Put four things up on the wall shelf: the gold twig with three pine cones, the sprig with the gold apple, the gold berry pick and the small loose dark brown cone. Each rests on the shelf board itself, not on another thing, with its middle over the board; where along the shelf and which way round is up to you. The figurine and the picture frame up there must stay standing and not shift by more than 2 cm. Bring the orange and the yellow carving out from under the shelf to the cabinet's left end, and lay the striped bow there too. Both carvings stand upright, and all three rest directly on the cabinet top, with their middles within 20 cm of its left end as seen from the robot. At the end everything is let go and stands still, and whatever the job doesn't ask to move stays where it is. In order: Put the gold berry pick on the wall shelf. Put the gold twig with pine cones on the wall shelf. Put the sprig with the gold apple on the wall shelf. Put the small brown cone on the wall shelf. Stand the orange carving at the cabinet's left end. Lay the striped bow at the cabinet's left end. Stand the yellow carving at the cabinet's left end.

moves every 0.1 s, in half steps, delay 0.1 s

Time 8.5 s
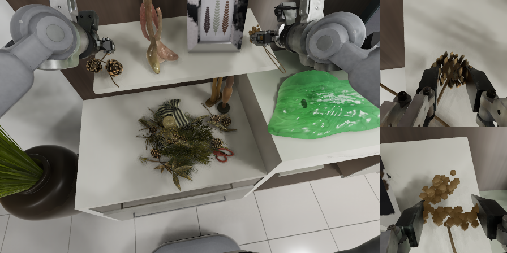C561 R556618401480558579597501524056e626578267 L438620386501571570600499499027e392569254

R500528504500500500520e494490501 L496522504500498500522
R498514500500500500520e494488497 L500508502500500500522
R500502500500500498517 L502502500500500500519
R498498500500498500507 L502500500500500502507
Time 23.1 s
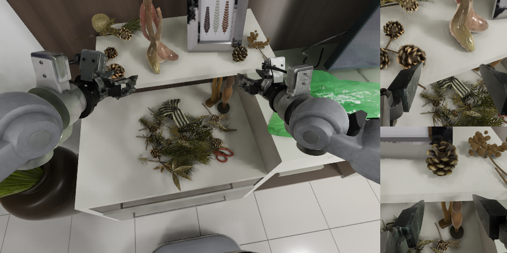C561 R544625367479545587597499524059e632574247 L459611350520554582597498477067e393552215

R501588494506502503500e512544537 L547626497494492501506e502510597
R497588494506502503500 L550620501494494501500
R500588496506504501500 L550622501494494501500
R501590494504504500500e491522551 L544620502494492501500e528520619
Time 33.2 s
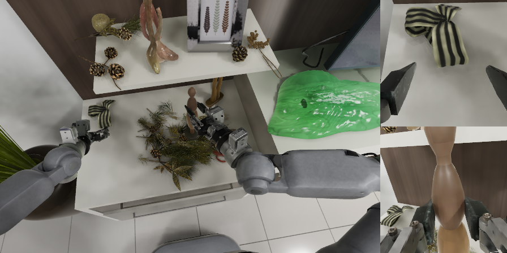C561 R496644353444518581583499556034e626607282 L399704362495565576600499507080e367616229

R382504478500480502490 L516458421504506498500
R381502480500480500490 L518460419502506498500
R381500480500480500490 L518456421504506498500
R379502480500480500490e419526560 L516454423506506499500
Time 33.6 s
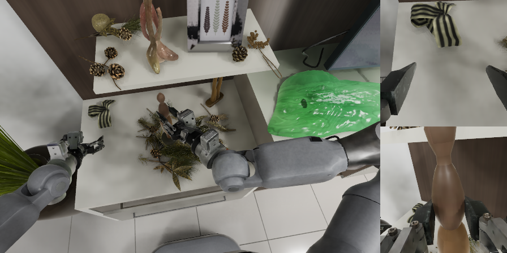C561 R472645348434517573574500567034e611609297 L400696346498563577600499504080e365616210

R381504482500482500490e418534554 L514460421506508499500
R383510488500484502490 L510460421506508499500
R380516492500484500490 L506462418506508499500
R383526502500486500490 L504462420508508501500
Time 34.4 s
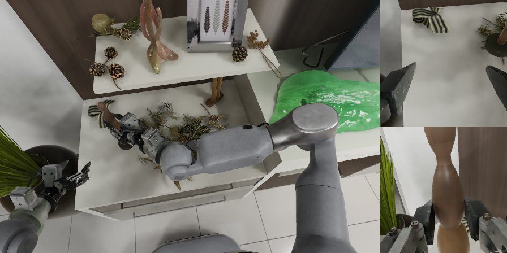C561 R426653346419517557557500582034e576621314 L401681314507555583600498493080e380613165

R402558536500494500490 L492472417510510499500
R406564537e416560499 L488474416510508501500
R408564537500496500490e418566492 L486478416508508501500e588454431
R433564525 L490480423508508499500e578452448
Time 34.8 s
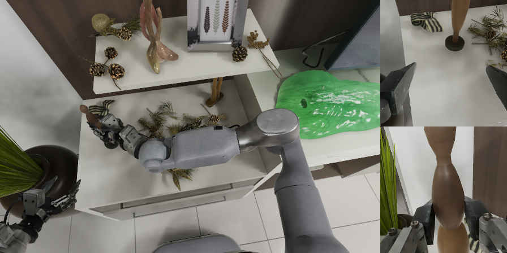C561 R407665351417517553553499585034e559629315 L400675298513548587599499486080e396608147

R464560522 L483484426506508501500
R485550513 L486490444504504500500
R496542504e495540489 L486492460502502500500
R500522502500500500529e503530492 L496498479
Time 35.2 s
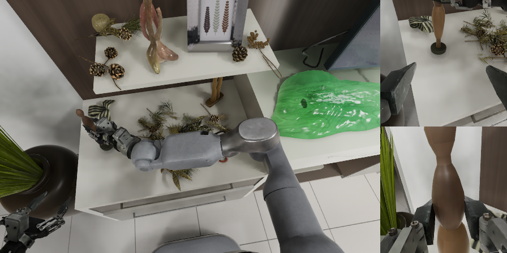C561 R399675354416517552553499585034e551637313 L398671286518544588598499480080e409602139

R502512502498500500529 L495500493
R501500506498500500526
R502502504500500500510
R503502506
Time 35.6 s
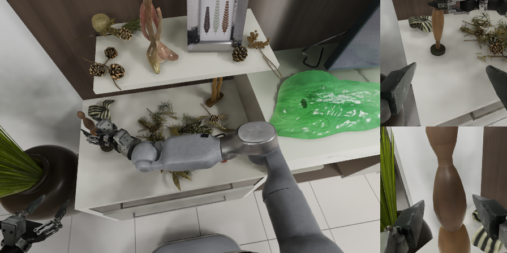C561 R399677354416517551552500585060e551641312 L397671284518544588598499480080e411601138

R504502504
R504504502
hold
hold
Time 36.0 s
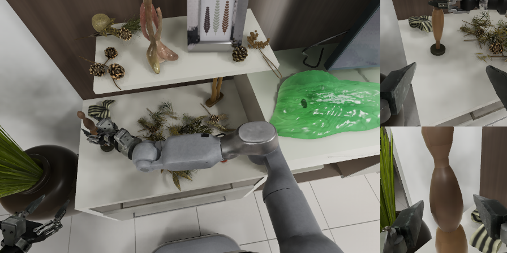C561 R399677354416517552553500585061e552641312 L397671284518544588598499480080e411601138

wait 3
R517496490
R534492477
R562486462
R579480452
R599482460500504500500e596510490
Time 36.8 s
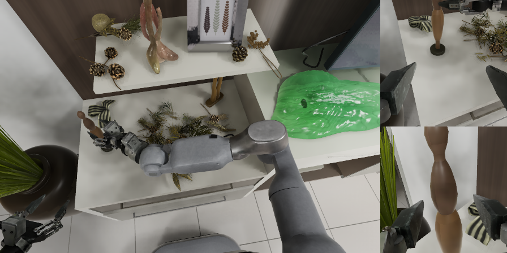C561 R408676350416517552553500585061e560640312 L397671284518544588598499480080e411601138

R606484469498510500500e598516482
R614494488496516500500
R613496497498518500500
R616498510498520500505
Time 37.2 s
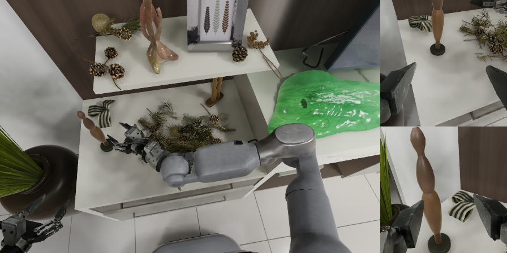C561 R430674346422518559560500580061e578641309 L397671284518544588598499480080e411601138

R616500508498520500505e588512463
R617500512498520500506e589516457
R617502512498520500500
R619500514498520498500
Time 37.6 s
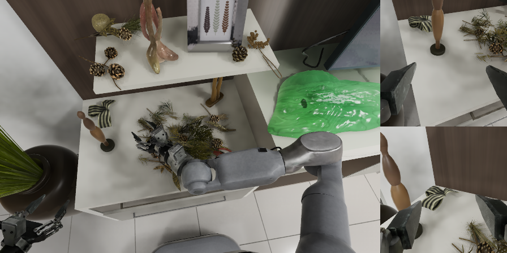C561 R453674349431519570571500570066e595642303 L397671284518544588598499480080e411601138

R617500512498520500500
R619500512498522500500e576500445
R619504512498522498500e574500441
R619502512498522500506
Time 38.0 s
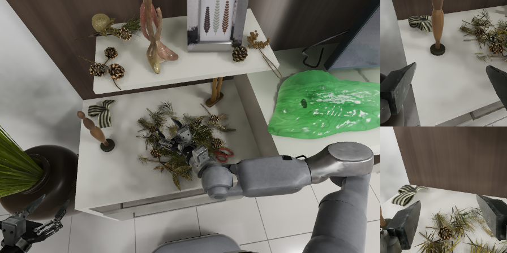C561 R477674352442521579581500559068e610641293 L397671284518544588598499480080e411601138

R619500514498522500506
R617500520498522498506
R616500524498522498500
R613502538498522500500e550484439
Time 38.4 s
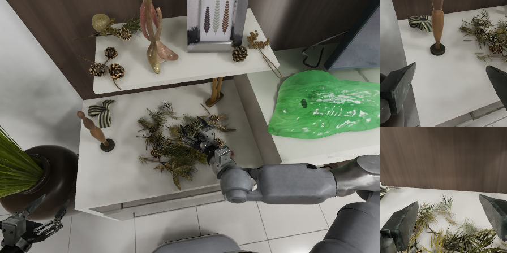C561 R501675356455523586589500546074e623637282 L397671284518544588598499480080e411601138

R609504551500520500500e542488444
R599510570500520500500
R592512584500520498500
R575510596500516498500
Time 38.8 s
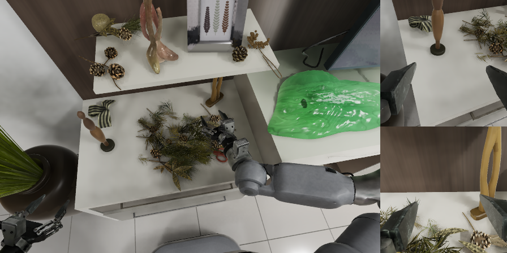C561 R521677367467524591594501534075e630634274 L397671284518544588598499480080e411601138

R563508607500516498500
R551506614502514500500
R537508612502510500500
R531506592502508500500e480522520
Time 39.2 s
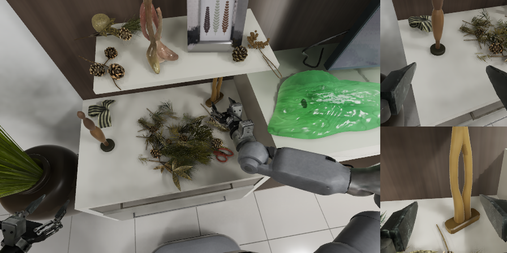C561 R532681386476525594597500525075e629635276 L397671284518544588598499480080e411601138

R523502569502508498500e482522514
R511502533
R501500510
hold
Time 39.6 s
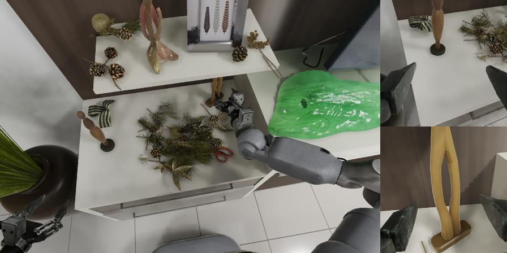C561 R536681397480524595598500521075e626638279 L397671284518544588598499480080e411601138

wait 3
R494500518504498500500
R493502533508498503500
R492508556510500503500
R489510565512502503500
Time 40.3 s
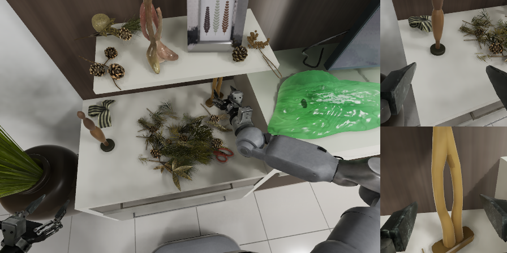C561 R535681402479521595598500522075e623639281 L397671284518544588598499480080e411601138

R487510569512502503500
R487512565510500501500
R492510557506500501500
R495508554
